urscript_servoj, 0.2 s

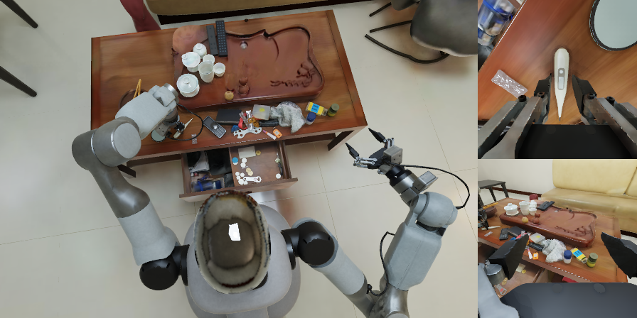R joints -119 54 122 121 64 -35 -57, 297 -443 608, 89 38 -25, 40 -92 2, 92. L joints 112 80 -43 -84 63 -39 -27, 526 197 303, 0 0 -100, 74 67 0, 28. Camera 71 -14 1398, 25 -4 -97, -14 -99 0
servoj([-2.0815, 0.9477, 2.1233, 2.1201, 1.1251, -0.6060, -0.9984]) # right
rq_move(0) # right
servoj([1.9480, 1.4015, -0.7495, -1.4610, 1.0931, -0.6736, -0.4671]) # left
rq_move(178) # left

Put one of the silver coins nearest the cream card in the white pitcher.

servoj([1.9453, 1.4063, -0.7458, -1.4623, 1.0911, -0.6727, -0.4700]) # left
